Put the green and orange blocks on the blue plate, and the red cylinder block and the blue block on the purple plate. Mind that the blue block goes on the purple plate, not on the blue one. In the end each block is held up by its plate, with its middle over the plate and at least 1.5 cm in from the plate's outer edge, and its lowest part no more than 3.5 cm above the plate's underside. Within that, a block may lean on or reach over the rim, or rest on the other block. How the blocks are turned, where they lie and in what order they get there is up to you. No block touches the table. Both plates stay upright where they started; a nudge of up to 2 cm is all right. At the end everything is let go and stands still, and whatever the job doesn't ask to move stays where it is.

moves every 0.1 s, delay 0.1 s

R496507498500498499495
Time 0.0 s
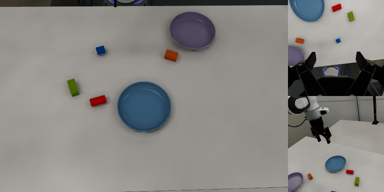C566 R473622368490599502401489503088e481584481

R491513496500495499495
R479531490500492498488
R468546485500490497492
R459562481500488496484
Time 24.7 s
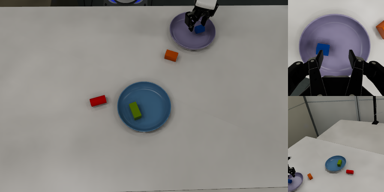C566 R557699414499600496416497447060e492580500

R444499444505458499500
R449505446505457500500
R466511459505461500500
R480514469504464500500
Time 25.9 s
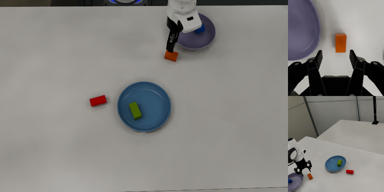C566 R534699393500600499467499406064e489581491

R502502498
hold
hold
R500498502
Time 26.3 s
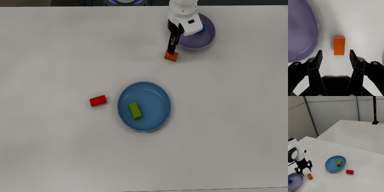C566 R535701392500600500467500405064e489582489

R500498503
R499499503
R498503497
R497507492
R497519490
R498530489500501500500
R500534490
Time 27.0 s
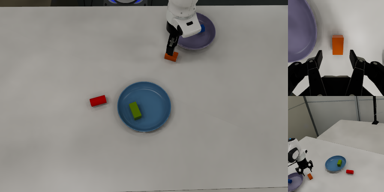C566 R534702391500600501467501406064e490582487

R502533492
R502526494
R502518496
R501510497
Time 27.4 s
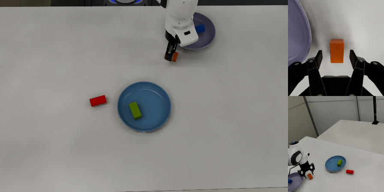C566 R534711390501600503467503406064e490584482

R501506497497500501500
R500503497497500501500
R500503497497500501500
R500503497497500501500
R500503497497500501500
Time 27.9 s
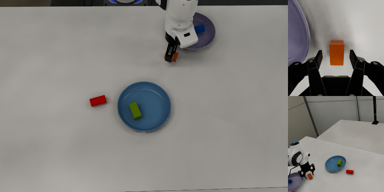C566 R534712390501600503467503406064e491585481

R501503498497501501460
R501503500498501501460
R501503501499501500460
R501501501500501500460
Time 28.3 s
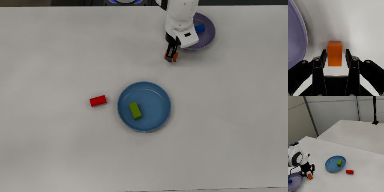C566 R534712389500600500467500406039e491585481

R500500501500501500469
R500500501500501500470
R500500501500500500470
R500500501500500500470
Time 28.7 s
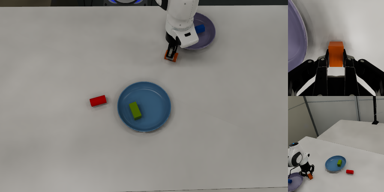C566 R534713389500600500466500406030e491585481

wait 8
R499492501
R499483501
R497464496
R494446491
R486440470
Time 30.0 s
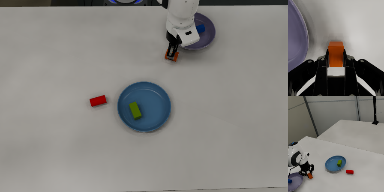C566 R534710388500600499466499406030e490584482

R480440451
R474456431
R469472417503498499490
R468491408504498499490
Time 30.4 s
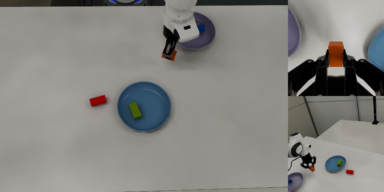C566 R528693376499600496464496407030e489584482

R468504403505497500490
R470519404505497500490
R472528406505496500490
R480537427504496500490
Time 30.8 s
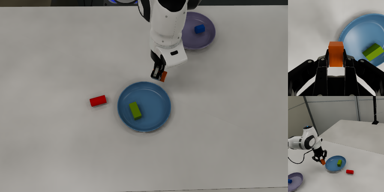C566 R518693352500600497463497407030e488592466

R487543446504496500490
R494537468503496501490
R499528481502496501490
R500516487501496501490
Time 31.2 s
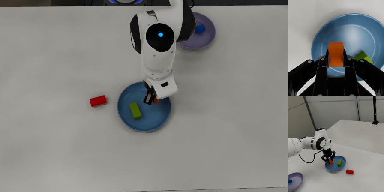C566 R514706338500600500463500407030e487604451

R501509490500496500490
R500505491500497500490
R500505491500497500490
R500504492500497500490
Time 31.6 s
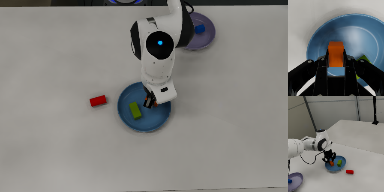C566 R514710338500600500464500407030e488607449

R500503491500497501490
R500501491500497501490
R500500491500497501490
R500500492500497501490
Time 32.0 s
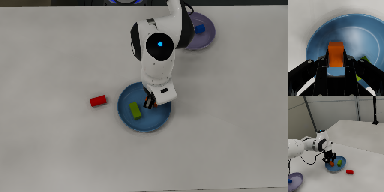C566 R514711338500600501464501407030e488607448

R499500492500497501490
R499500494500497501520
R498500496500497500520
R499500499501498500520
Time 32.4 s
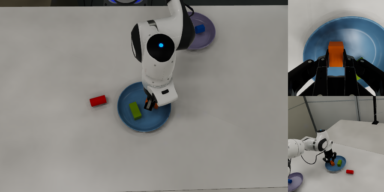C566 R514711336500600499465500406033e488608448

R499500501501499500514
R500499502
R500499503
R501499503
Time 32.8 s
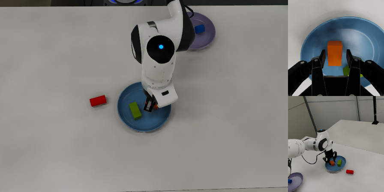C566 R514711335500600500467500406050e488609447

R500500502
R500500502
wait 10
R500492501
R500484501
R494471502500498500500
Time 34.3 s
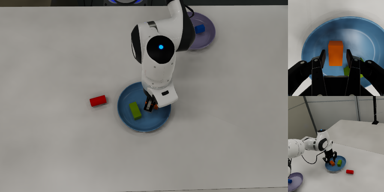C566 R514711335500600500466500406050e488608447

R488460503500495500500
R465460506500489500507
R445464509500484499507
R426476513500479499514
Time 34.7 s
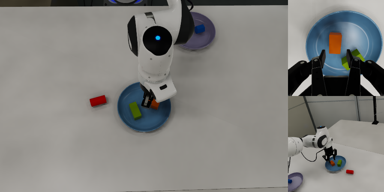C566 R509701336499600500473500404053e486605450

R417487518500476499507
R415495521500474499508
R418499522500473499500
R427503519499473499500
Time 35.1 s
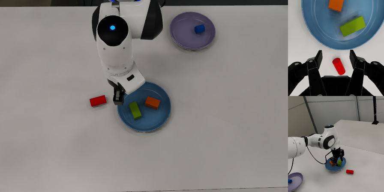C566 R482697339499600502495502400064e478600455

R434506516498473499500
R455509510497476499500
R472511506497479499500
R490508502497486499500
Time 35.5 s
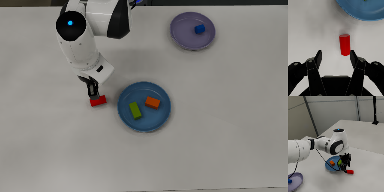C566 R460699345500600503520503402065e471598457

R501504499497491499500
R505501497497495500500
R505499497497497500500
R503499497497499500500
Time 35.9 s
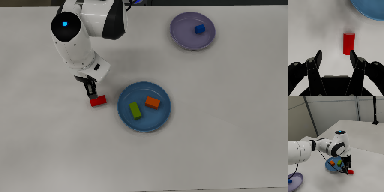C566 R459700346500600503529503404065e470598458

R502499497497499500500
R501499498
hold
hold
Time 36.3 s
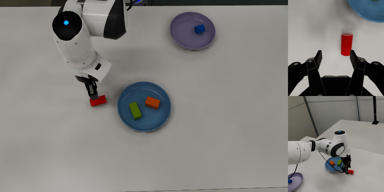C566 R460700345501600501530501405065e470598458

hold
hold
hold
hold
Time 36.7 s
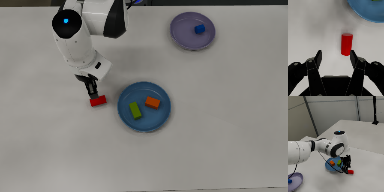C566 R460700345501600500530500405065e470598459

hold
R502502493
R505503487
R510509478
R513515469
R510526471
R506535477
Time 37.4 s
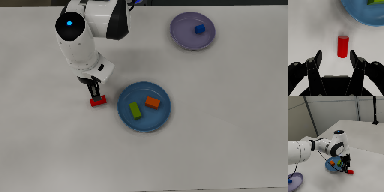C566 R462701342501600500532499405065e470599457

R501536484501503501500
R498532488500503501500
R496523490500503501500
R495516493500503502500
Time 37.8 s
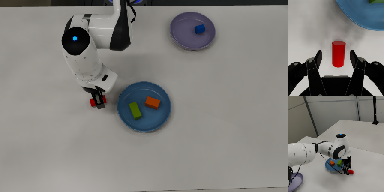C566 R464710340502600500532500405065e470603452

R495510494500503502500
R496506494500503502500
R496505495500503502500
R496505495500504501500
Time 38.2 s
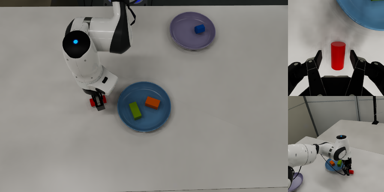C566 R463712339501600500532499405065e469605451

R497505495500504501500
R497505495500503501500
R498504496501503501460
R498503496501502501460
R499501496500501501460
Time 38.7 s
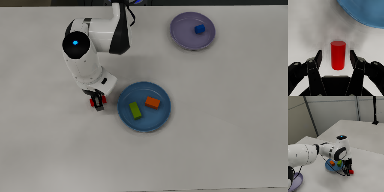C566 R463713339501600500530500405056e469605451

R500500496500500501460
R501499498500500501467
R501499499501500500469
R500499501501500500469
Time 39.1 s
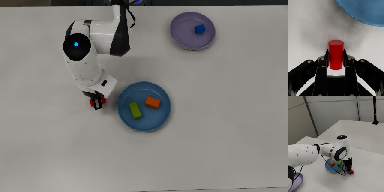C566 R462714338500600500529500404031e469606450

R500500502501500500469
R500500503
R500499503
R500499503
